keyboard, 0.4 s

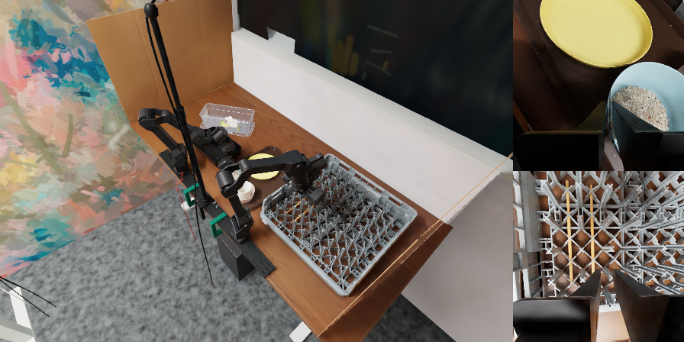R 202 921 685, 28 95 10, 63 -10 -77, 13. L -124 1051 986, 64 76 -12, 7 -21 -98, 4. Camera 1100, 0 75 67, 100 0 0

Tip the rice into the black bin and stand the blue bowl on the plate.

R> x1 L> a8 r51 w9 x4
